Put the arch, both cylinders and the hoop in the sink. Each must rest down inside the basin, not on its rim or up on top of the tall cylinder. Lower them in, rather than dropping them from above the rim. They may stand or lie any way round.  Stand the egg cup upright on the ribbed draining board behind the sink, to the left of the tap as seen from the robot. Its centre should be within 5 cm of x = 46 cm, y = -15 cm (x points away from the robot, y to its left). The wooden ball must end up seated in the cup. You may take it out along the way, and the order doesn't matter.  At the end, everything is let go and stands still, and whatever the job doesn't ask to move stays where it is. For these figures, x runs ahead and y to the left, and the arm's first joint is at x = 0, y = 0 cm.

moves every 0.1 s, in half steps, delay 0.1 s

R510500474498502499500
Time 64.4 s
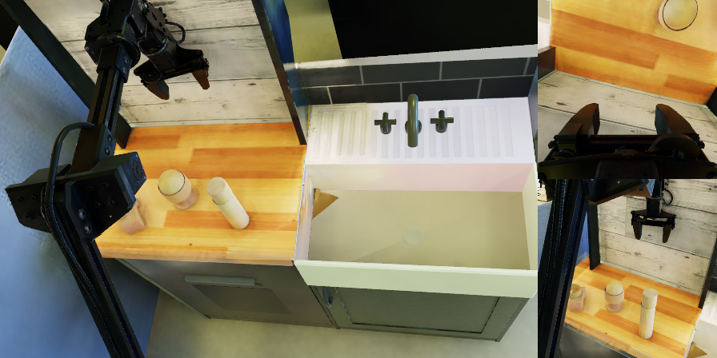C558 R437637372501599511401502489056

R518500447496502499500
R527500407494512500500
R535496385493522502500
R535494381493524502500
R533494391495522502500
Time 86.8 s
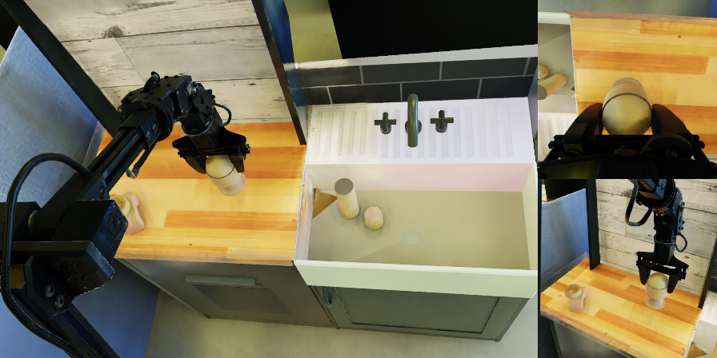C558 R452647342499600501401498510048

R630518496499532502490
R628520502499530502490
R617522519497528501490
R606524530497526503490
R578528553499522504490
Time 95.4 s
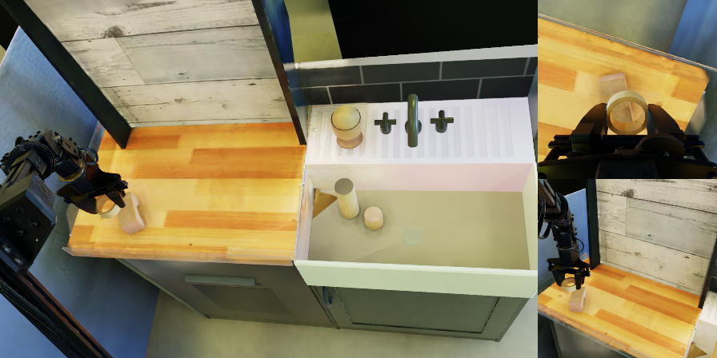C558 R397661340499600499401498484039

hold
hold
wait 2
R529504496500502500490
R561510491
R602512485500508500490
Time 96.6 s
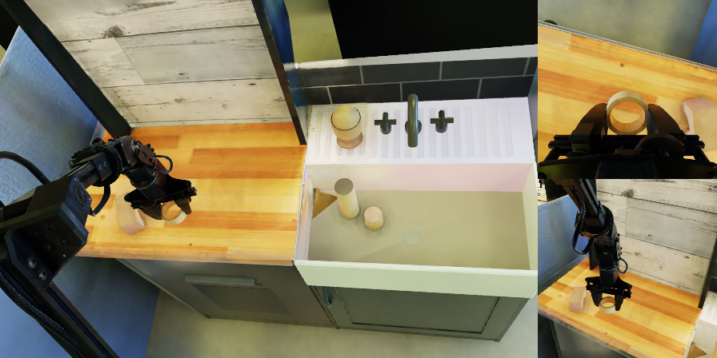C558 R428664336499600500401499490039

R657520475500534500490
R658524473502534501490
R659522475500534500490
R661520476497534501490
R659528471497532503490
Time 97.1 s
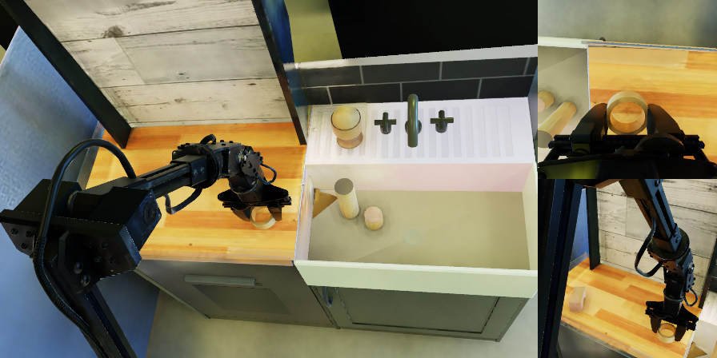C558 R462667332500600501400500509039

R656530468499530502490
R642544464499528504490
R629554466497524503490
R604572469497518503490
R584584472496514505490
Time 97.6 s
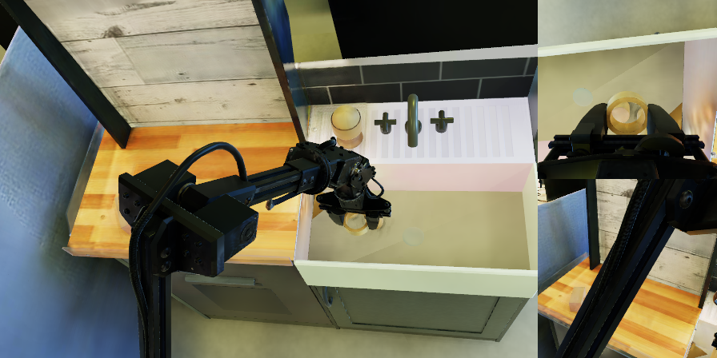C558 R495675328501600502403500524039

R556594476497510503490
R535602481499508502490
R515582484
R502560488
R500536494
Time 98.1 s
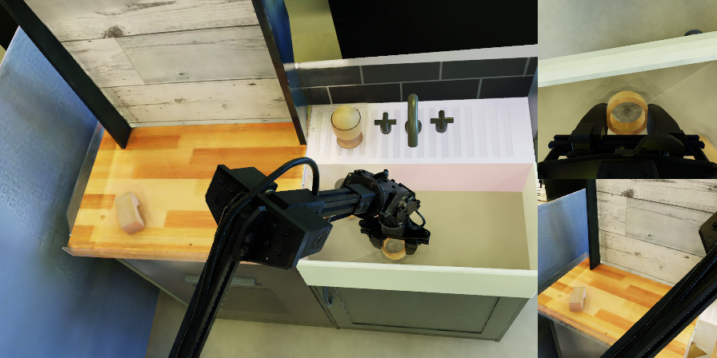C558 R505693325500600500404500528039

R500520496
R500512496
R501508498
R503506499502502501518
R501506498501502503518
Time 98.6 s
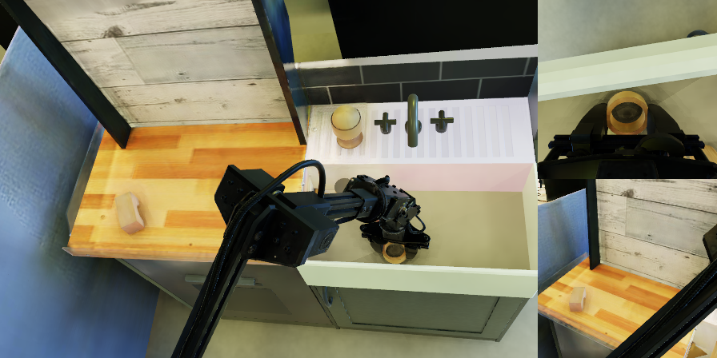C558 R505696325500600500404500528040

R503506499502502501515
R501506496
R501504496
R499504497
hold
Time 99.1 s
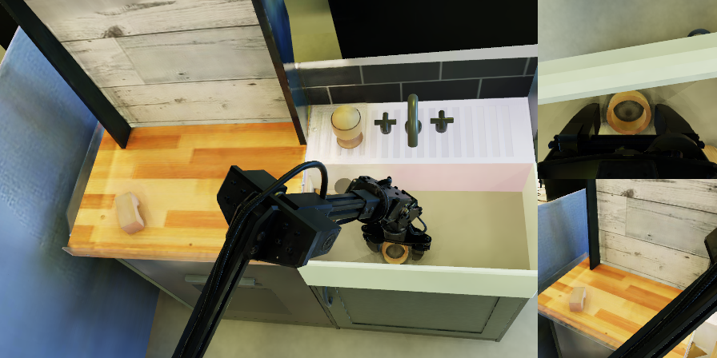C558 R506697324499600501404499529055

hold
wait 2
R496476499
R495450496
R479414505
R467386513
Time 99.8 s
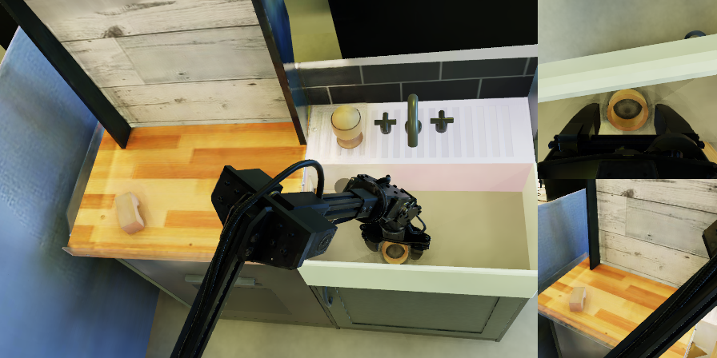C558 R505692324499600500404499529055

R438386521501494498500
R414394523501488496500
R385418527501480498500
R371434530503476499500
R361452528501470498500
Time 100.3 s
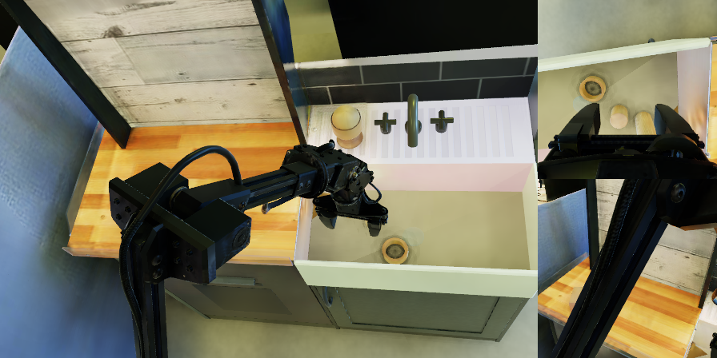C558 R488671326499600501403499525055

R354464528501468498500
R351470526501464498500
R351470525501462498500
R350472524500462500500
R350472524500462500500
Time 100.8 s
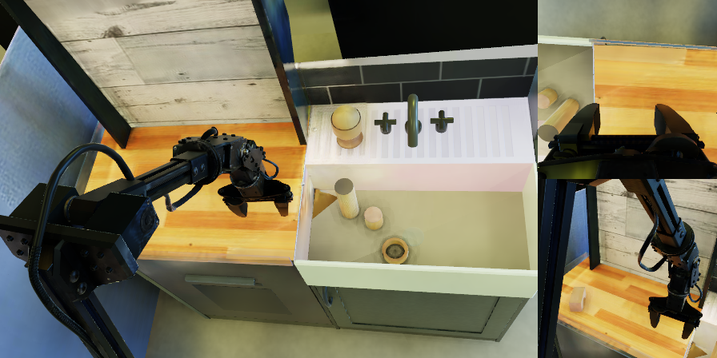C558 R457663333499600501400499504055

R348472521498462499500
R348470528501462498500
R351476526503466499500
R352486516500470500500
R370500508499474497500
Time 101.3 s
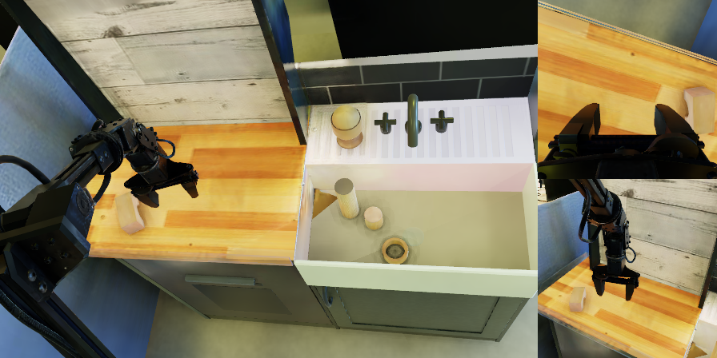C558 R424657339497600501402497481055

R386510506499478497500
R409520504499484497500
R430528503499488497500
R455540500497492497500
R472548500
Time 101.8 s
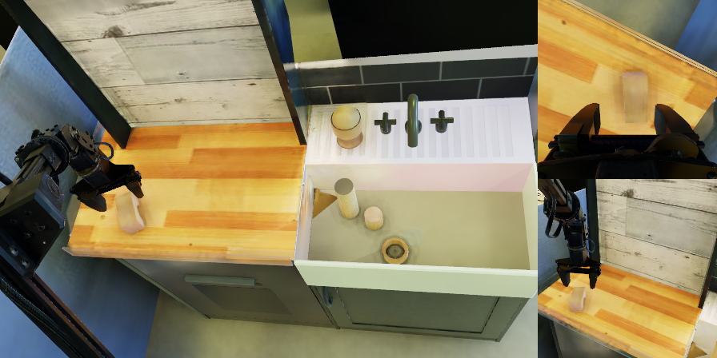C558 R403660342496600501405497471055

R486534497
R494512498
hold
R497498503
R497498501
R497496501
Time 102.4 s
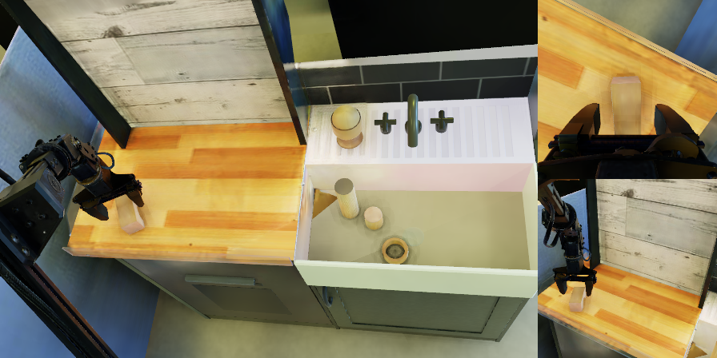C558 R400666341498600498405497469055

hold
hold
hold
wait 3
R501520496
R505542491500502500500
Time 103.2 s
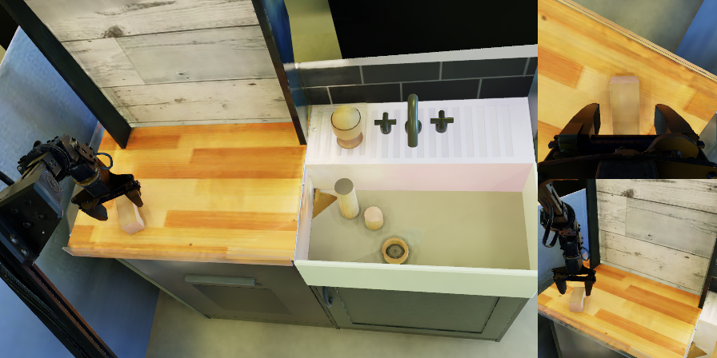C558 R400666341498600499405498469055

R506548490
R508548486
R504530489496502499460
R504512491498502499460
R502506494498500499460
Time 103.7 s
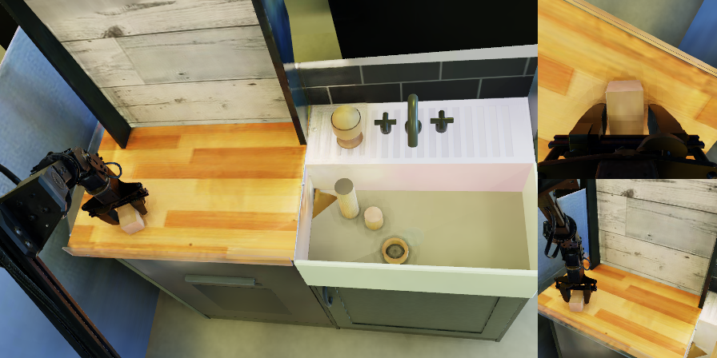C558 R400673342497600501405498470036

R503506493498500499472
R503504493498500499472
R504504495498500499472
R501486496
R501468496
R501454496
R497446501
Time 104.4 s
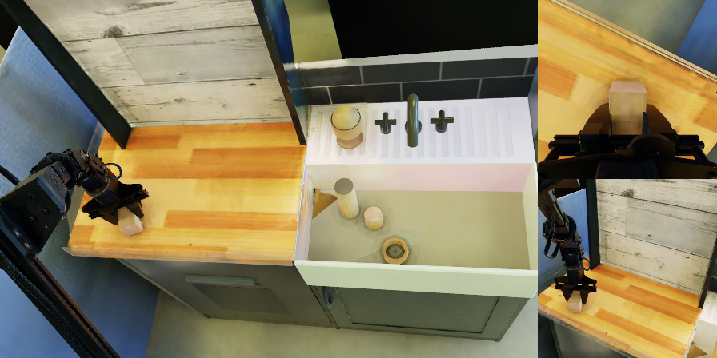C558 R400671340498600499405498470029

R499462504
R499482502
R499494502
R499494502
R499494502
R500494500
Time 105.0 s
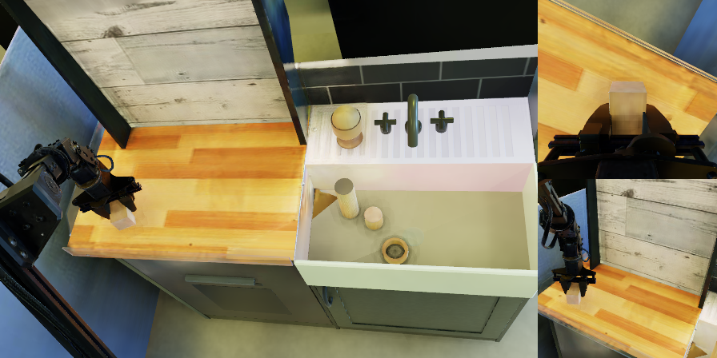C558 R400666340498600500405498470029

R499496502
R499496502
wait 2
R529496498500502500490
R556494494500504500490
R593488491500512500490
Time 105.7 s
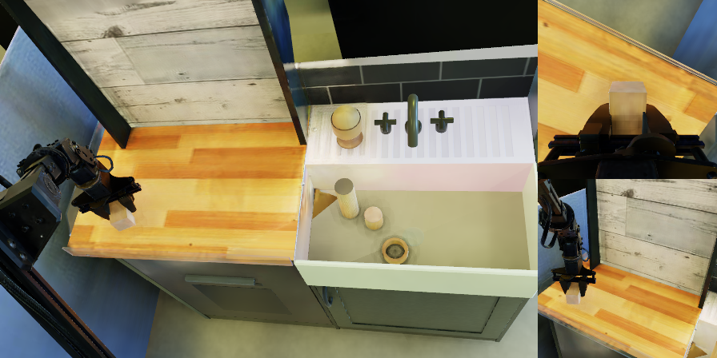C558 R402665339498600499405498469029

R618482489502518501490
R637476488502528501490
R644476487502532501490
R648476488504536501490
R649476484504540501490
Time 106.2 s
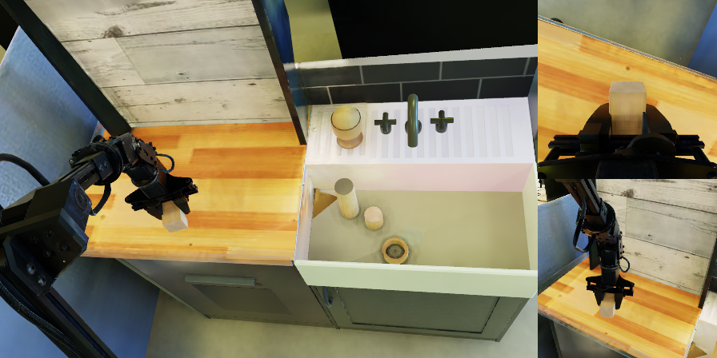C558 R429661335499600498401499483029

R648476482504542501490
R649478480502542501490
R651478481502540501490
R650476482500536500490
R638480482500530500490
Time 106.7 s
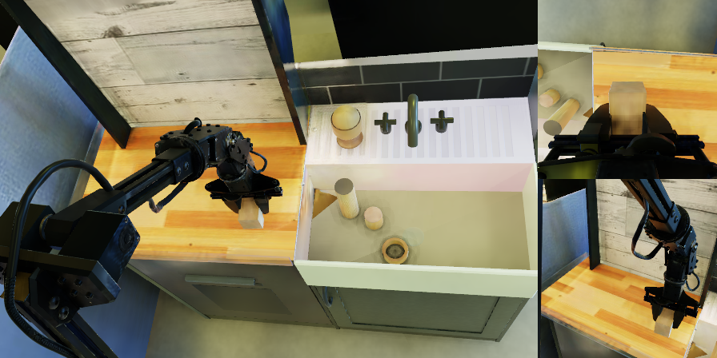C558 R461656330498600499400499509029

R620488482503526499490
R591512481502518501490
R570534486499512502490
R547576490499508502490
R535608492500506500490
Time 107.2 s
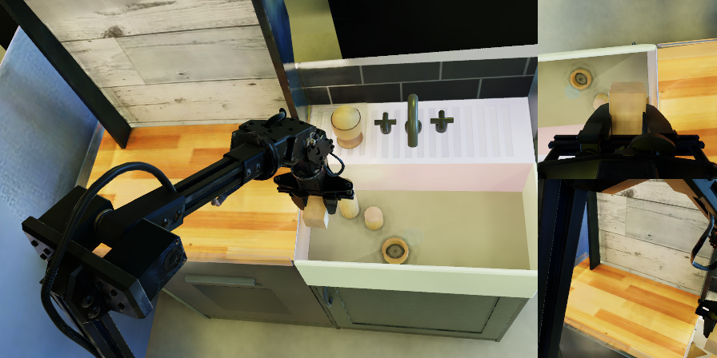C558 R483657328499600501403499523029

R521634489
R511646489496502505490
R504634489496502505490
R500618489496504505490
R500582494
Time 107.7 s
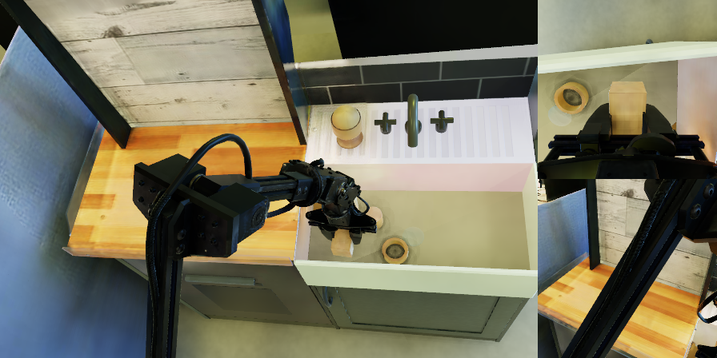C558 R487686327500600501403500523029

R501554496
R501532496
R503518499
R503510499
R504506501
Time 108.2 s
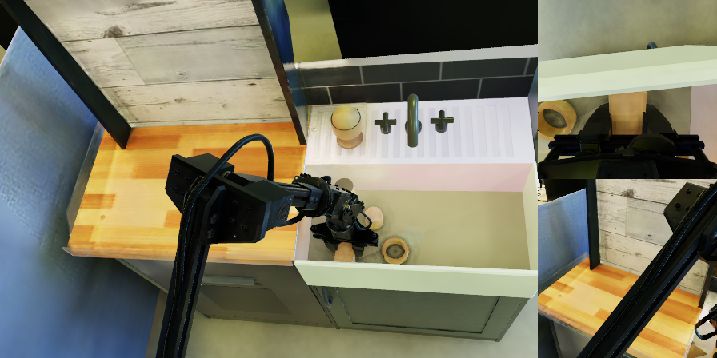C558 R487695326499600499403499524029

R504504501500502500514
R504504501502502501513
R504504501502500501511
R501504498
hold
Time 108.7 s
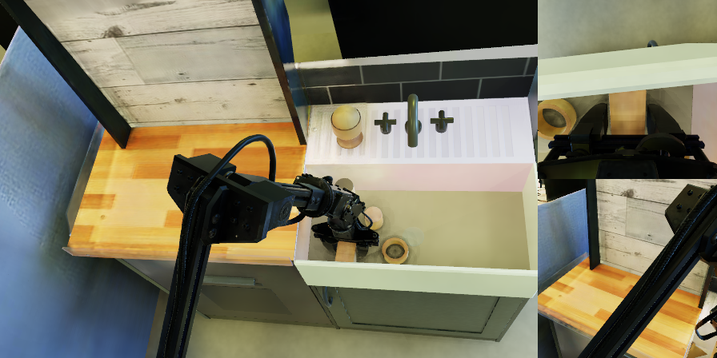C558 R487696326499600500403499524040

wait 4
R499476502
R500452500
R500416500
R499388502
R476388506501500496516
R454396508501500496516
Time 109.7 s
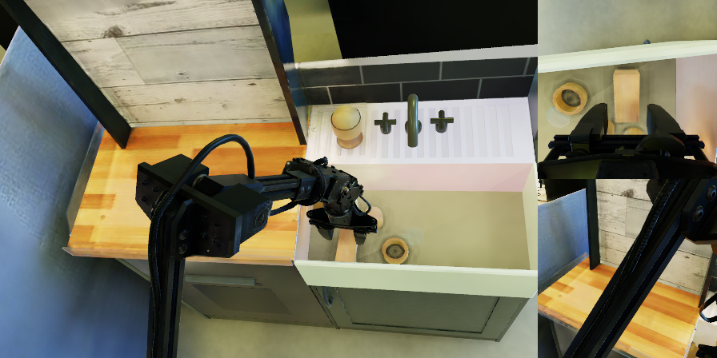C558 R487681327498600501403498525044

R437422508501498498509
R431444512501494498500
R443466508499494497500
R457478505498494499500
R477488500498494499500
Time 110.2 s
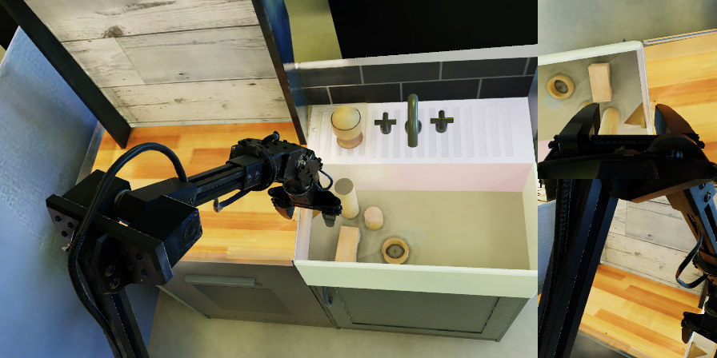C558 R476666329499600503404498527055

R489494496
R493498495
R496498494
R496498494
R497498497
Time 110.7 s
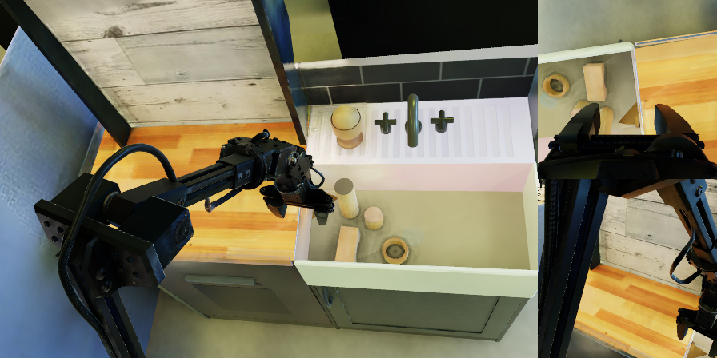C558 R474666330499600502403498526055

hold
hold
hold
hold
hold
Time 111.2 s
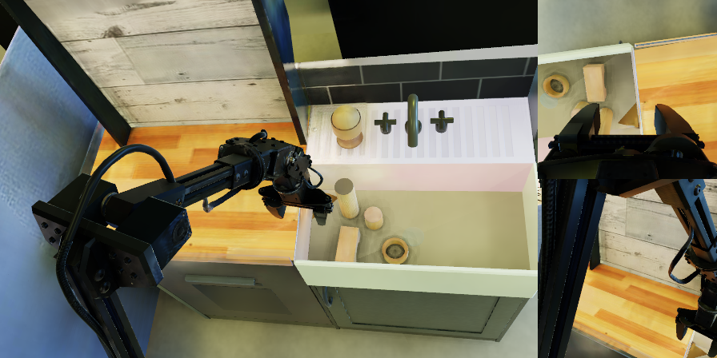C558 R474665329499600502403498526055

hold
hold
hold
hold
hold
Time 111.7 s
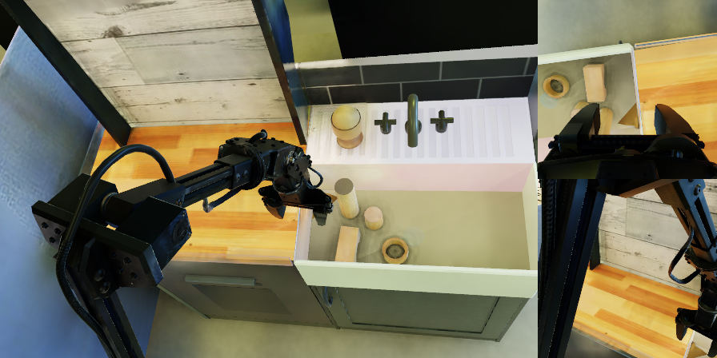C558 R473665329499600502403498526055

hold
hold
hold
hold
hold
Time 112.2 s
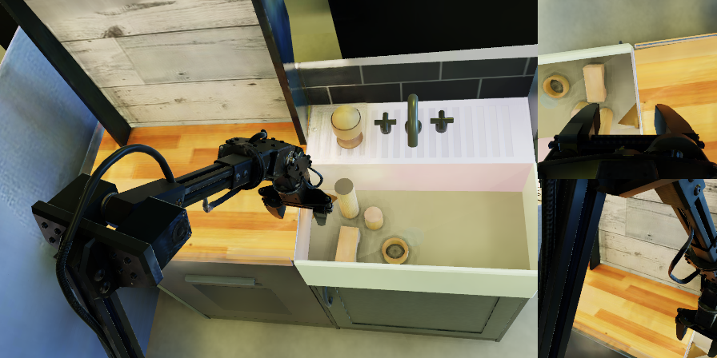C558 R473665329499600502403498526055

done
